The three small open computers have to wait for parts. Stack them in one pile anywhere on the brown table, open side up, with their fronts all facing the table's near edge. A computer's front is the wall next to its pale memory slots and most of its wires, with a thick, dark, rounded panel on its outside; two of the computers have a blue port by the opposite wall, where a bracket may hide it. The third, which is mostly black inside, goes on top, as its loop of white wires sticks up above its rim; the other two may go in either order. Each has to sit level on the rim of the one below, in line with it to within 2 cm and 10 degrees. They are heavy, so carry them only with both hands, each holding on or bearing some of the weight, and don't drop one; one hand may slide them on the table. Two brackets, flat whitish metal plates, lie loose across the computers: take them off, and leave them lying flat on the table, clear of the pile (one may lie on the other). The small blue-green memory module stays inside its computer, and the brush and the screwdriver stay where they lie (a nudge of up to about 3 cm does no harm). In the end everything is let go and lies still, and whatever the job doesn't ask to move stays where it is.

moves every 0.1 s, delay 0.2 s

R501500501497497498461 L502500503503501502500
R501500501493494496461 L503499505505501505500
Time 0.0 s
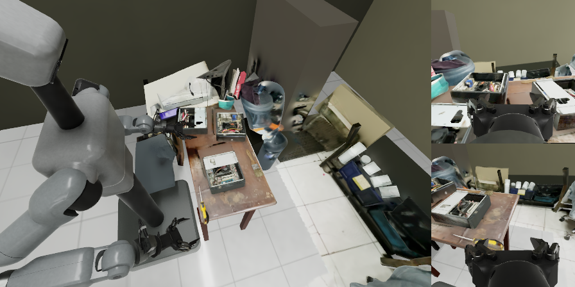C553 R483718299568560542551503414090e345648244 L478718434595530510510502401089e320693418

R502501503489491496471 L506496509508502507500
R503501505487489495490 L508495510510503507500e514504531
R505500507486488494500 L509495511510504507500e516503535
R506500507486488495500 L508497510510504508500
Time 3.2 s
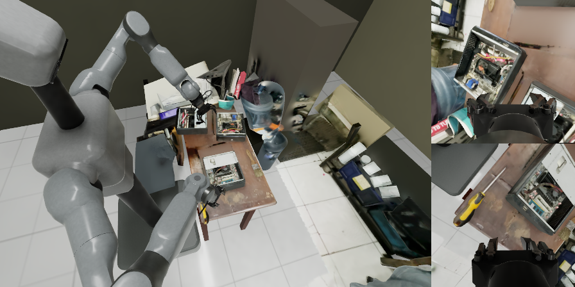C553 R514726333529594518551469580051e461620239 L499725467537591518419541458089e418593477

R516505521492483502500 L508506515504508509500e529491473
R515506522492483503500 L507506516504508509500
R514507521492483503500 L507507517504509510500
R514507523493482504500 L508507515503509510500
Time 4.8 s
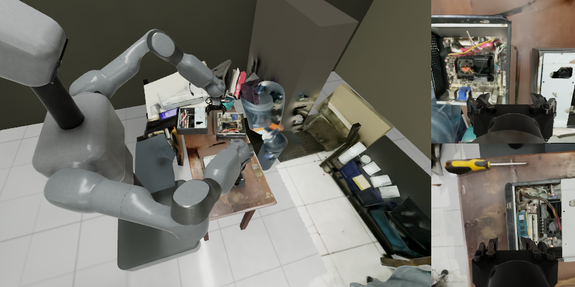C553 R529735358503600502481499598051e488617284 L507734481504598521400504498089e444598456

R503502507499496502500 L502502503500502502500
R503502506499497501500 L503501502
R502501504 L502501501
R499501502
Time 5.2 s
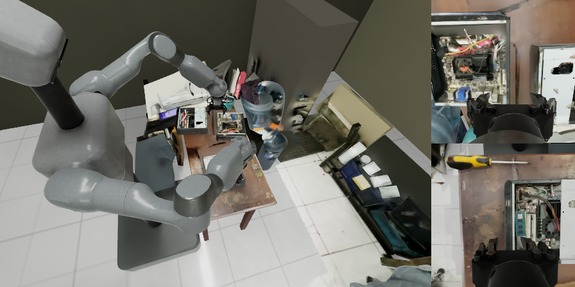C553 R530736360501600500476500597051e489618288 L507735482501598522400501501089e445601456

hold
hold
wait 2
R499506500 L500507499500500500460
R498511499 L500513498500500500460
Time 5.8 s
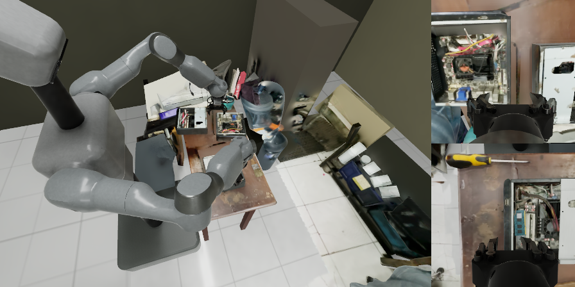C553 R530736361501600500475500597051e490618289 L508735483501598522400501501089e445601456

R498513498 L499515498500499501460
R498510497 L501511498500499500472
R499509497 L501508499500500500484
R500508498 L501507499500500500493e499508505
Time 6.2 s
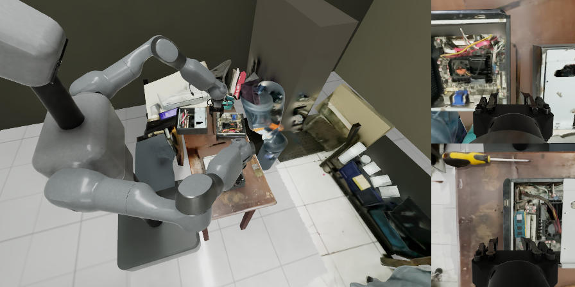C553 R530740361501600500475500597051e490620290 L507740482500598522400500501044e447604456

R500508498 L501507500e498508506
R501507499e501498505 L500507500
R500508499e501497506 L499506501
R501506498 L500506501
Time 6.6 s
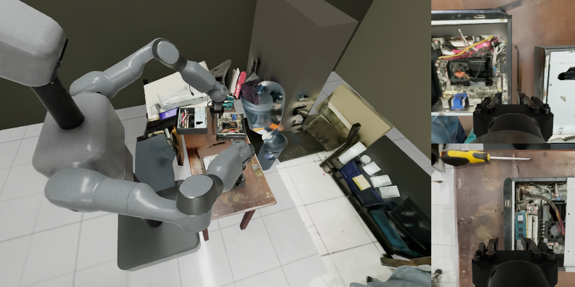C553 R530743361501600500475500597051e490621290 L508743482500598522400500501033e447607457

R502503499 L500504501
R502501499
R501501499
hold
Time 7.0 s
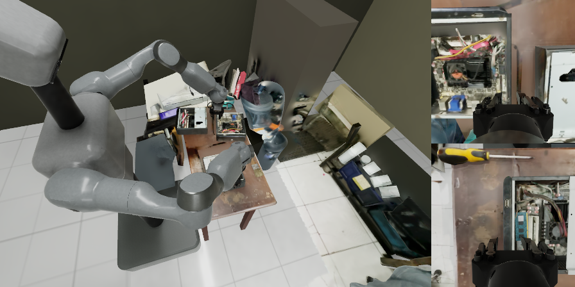C553 R530744361501600500475500597051e490621291 L507744482500598522400500501033e447609457

R500501498
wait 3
R500500500500501500460 L500499500500500500468
R500500500500501500460 L500499500500500500468
R500499499500500500470 L500499500500500500480
R500499500500500500489 L499499501500500500494
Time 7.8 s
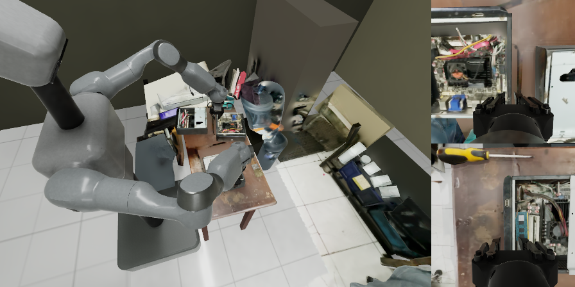C553 R530745360501600500476500597030e490621291 L508744482501598522400500501014e447609457

R500496500500500500488 L499496501500500500494
R500493500500500500488 L499493500500500500494
R498494498500506500490 L500494500500503500494
R497494496501511500490e498490496 L503495500500505499494
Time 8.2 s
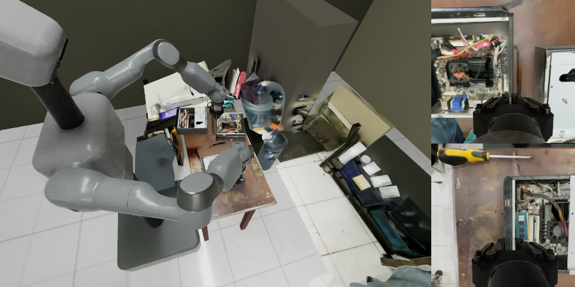C553 R529744360501600500476501597022e490620291 L507744482500598522400500501007e447608457

R496495495501516499490e498490493 L504496499500507499494
R498494493500518499490 L504496499500509499494
R497495494500519499490 L504497498500511499494e495496505
R496495494501519499490 L505497498500512499494e495496505
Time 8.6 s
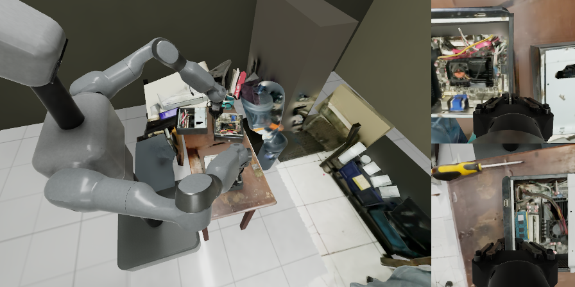C553 R526744358500600499493501600022e490618289 L506744481502598521400500509007e446607458

R495495495501519499490 L506497496500511499494
R494495495501519499490 L507497495500511499494
R492496496500518499490 L507497495500512499494
R490496496500518499490 L508497495500513500494
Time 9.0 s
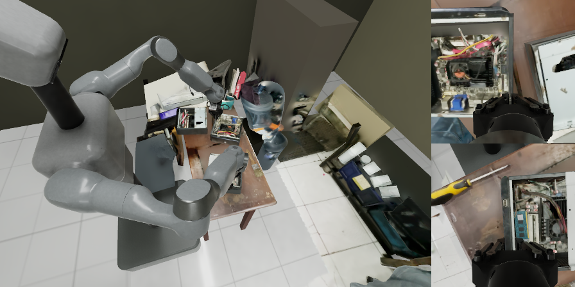C553 R523744354500600499521501598022e489618285 L507743481505598521403500525007e445606459

R488496497501518500490 L509497494500514500494
R487496497501519500490 L509497493500515499494
R488496497501519499490 L508497491500515499494e498497502
R487497498501518499490 L508497490500516500494e498497502
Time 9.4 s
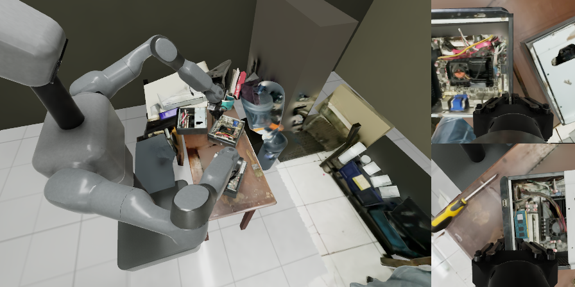C553 R517744352500600499547501588022e488618281 L510743479509598520410500543007e445604458

R488497499501518500490 L509498488499516499494
R489497500501518500490 L508498486499517499494
R491497503501519499490 L507498484500518500494
R491497507501519499490 L508497482500518500494
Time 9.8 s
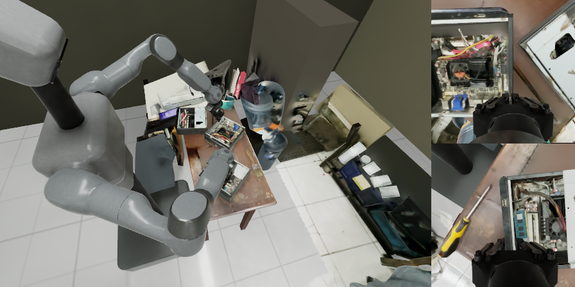C553 R511744350500600499569501573022e487619277 L512743476514598517422500563007e445603458

R493497512501517500490 L507497480500518500494
R494498515501516500490e503500510 L505498480500518500494e498497501
R496498518501515499490e506477526 L504498480500518500494e497498503
R497497517500513499490 L504499480499518500494
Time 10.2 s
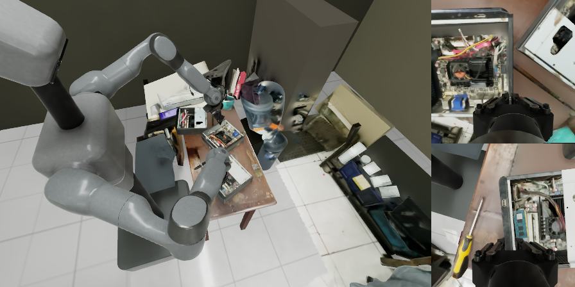C553 R507744352500600499586501551022e487621277 L514743469518598513442500581007e445602456

R500497514498510499490 L506499481499517500494
R502497512498508498490e501470538 L506498484499515500494
R504498509499505498490e500479527 L504498489499510500494
R504498508499504498490 L504499493500508500494
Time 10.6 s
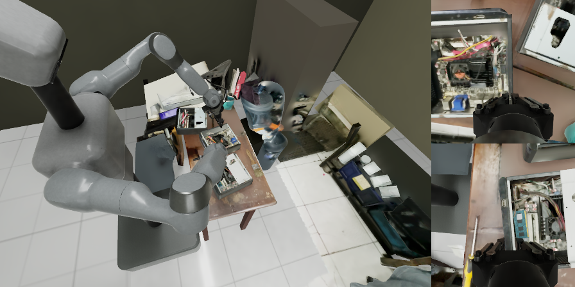C553 R504743359499600500594501534022e488611288 L516743462520598508464500593007e445601456

R504498509500504499490 L505499493500508499494e498502504
R504498509500504499490 L505499493500507500494e498503505
R504498508500504499490e498487518 L504499494500506500494
R503498507500503499490e497486519 L505499494500506500494
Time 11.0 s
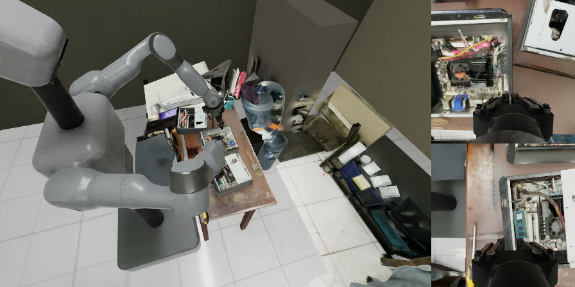C553 R504743362499600499596501527022e488606295 L517743459521598505476500597007e445601456

R503498506500502499490 L504499495499506500494
R503498507500502499490 L504499495499506500494
R503498505e498492512 L503499497
R503498504e498492510 L502499499
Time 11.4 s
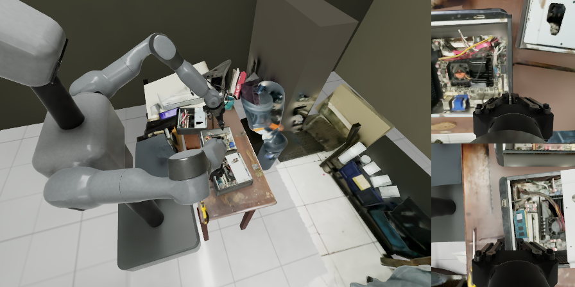C553 R504743364499600499597501523022e488603301 L518743457521598503484501599007e445602457

R504498502 L502499499
R504498502 L502499499
R503498502 L502499499
R503498502 L501499499
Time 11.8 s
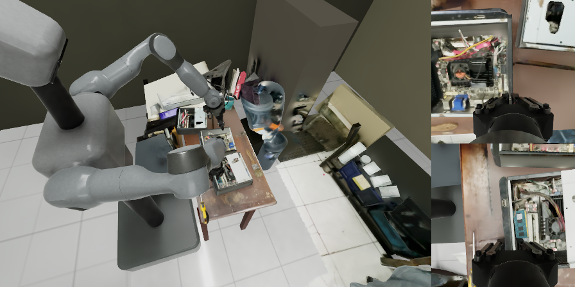C553 R504743364499600499597501522022e488601303 L519743457521598502486501599007e445602457

R503498502
R503498502
R503498501
R503498501
R502499501
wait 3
R500499500500500500540 L501498500500500500528
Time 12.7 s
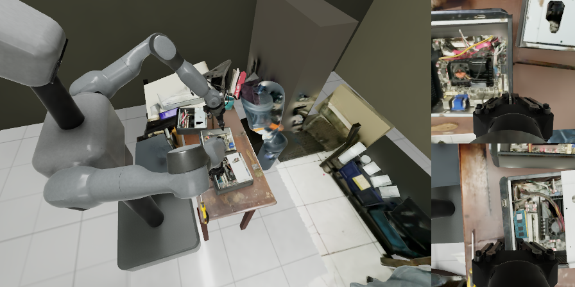C553 R504743365500600499597501522022e487601303 L519743457521598502486501599007e445602456

R500498500500500500540 L501497500500500500528
R498485499500500500540e492477511 L499486500501499500522
R495474497499500501540e486466512 L496476500500499501506
R504476500500499499528 L488477503498492501500
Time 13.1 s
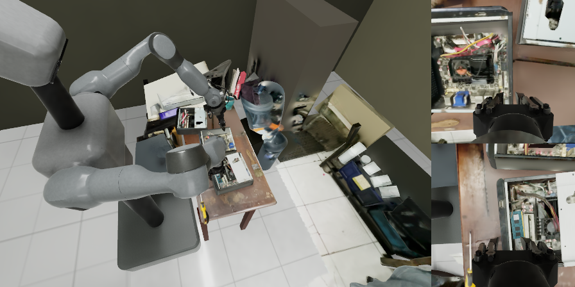C553 R506741366500600500598500522055e487599303 L520740457522597502486501599030e445600457

R507487505502498500515 L478486506496484502500
R508495506503498501500e496491509 L470496506496481504500
R512497508504499500500e496493510 L472498506496481503500
R513499507503499500500 L472501506496481503500e484498516
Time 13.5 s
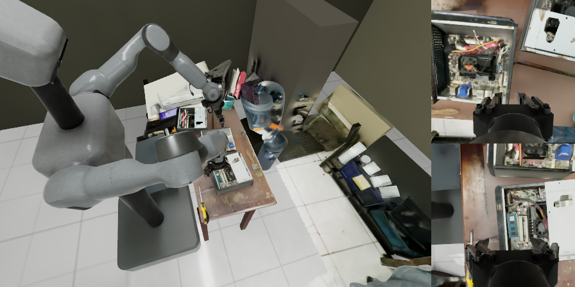C553 R508732368501600503597498523089e483591306 L516731458521598502471504596033e440593459

R512501508503499501500 L471501507497481504500e484499516
R512502508503499500500 L472501504496481504500
R511503508504498500500 L473501504496481503500
R510504509504498501500 L473502505497481503500
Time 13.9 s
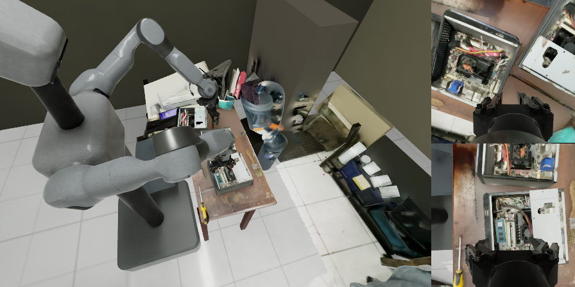C553 R516730373503600509597495525089e483589307 L506730461516599503445507583033e434591464

R511504509504499501500 L471502506497481504500
R511503510504499501500 L471502506497481504500
R510503510504499501500 L471502507498481504500
R511504510504498500500 L471502505498481504500
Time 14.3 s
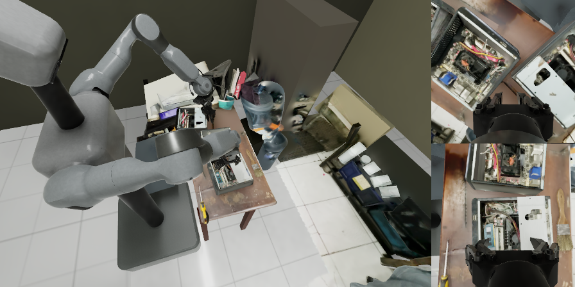C553 R522729377504599516596492527089e484592307 L497729463513599502424509564033e428589468

R510504510504498500500e507516493 L471502505497480504500e482504515
R510505509504499501500e507518491 L471502506498480504500e481505516
R510505510505499501500 L473502504498481504500
R509506509504499501500 L475501501498483504500
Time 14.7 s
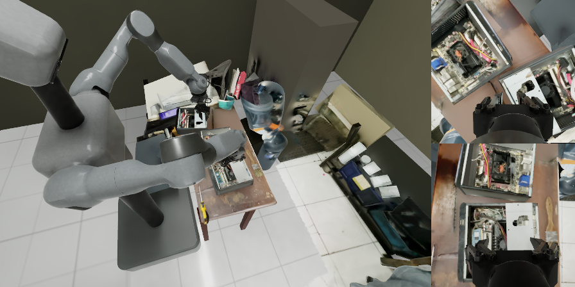C553 R529728382506597522595488529089e485595306 L487728466508600503408507539033e422589472

R506506507503499501500 L477502503498485503500
R504507506 L480504503498488503500
R499507503e504513495 L486504501499493502500
R498507502501499501500e504513493 L488505501500495502500
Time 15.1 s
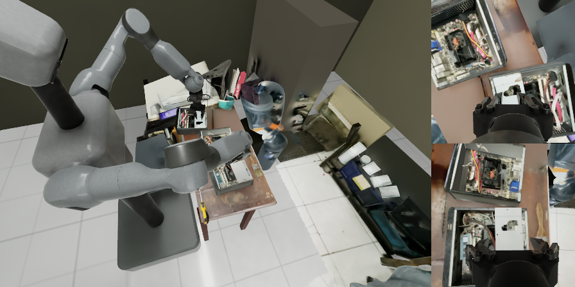C553 R535728386506596528595485529089e487599305 L479728467505600502401504516033e417589476

R497508502 L487506500499494502500
R499509500501500501500 L487506501499494502500
R498508502 L488505501499494502500
R497508502501499502500 L489505501499494502500
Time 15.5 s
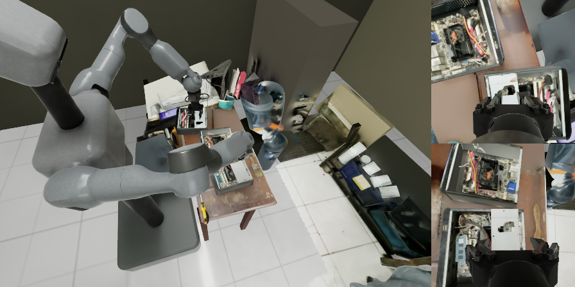C553 R537729388507595530594484529089e488602304 L476728468504600502400503508033e415590477

R497508502e503511496 L488506501499495503500
R498508501501499501500e503512495 L488506501499495503500
R496508500 L490505501500496502500
R495507498 L492504500
